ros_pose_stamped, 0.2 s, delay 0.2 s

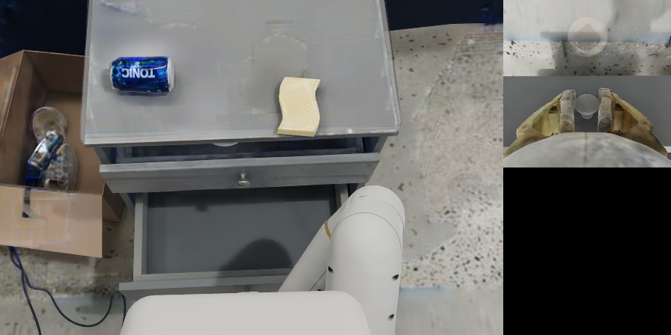R 335 -28 -424, 36 -2 -93, 5 100 0, 28. Camera 64 -11 1083, 37 -4 -93, -10 -100 0
pose: {position: {x: 0.3346, y: -0.0275, z: -0.4239}, orientation: {x: 0.025, y: 0.983, z: -0.003, w: 0.182}}
gripper: {position: 0.0285}

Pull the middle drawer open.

pose: {position: {x: 0.3186, y: -0.0276, z: -0.4248}, orientation: {x: 0.022, y: 0.984, z: -0.002, w: 0.174}}
gripper: {position: 0.0000}
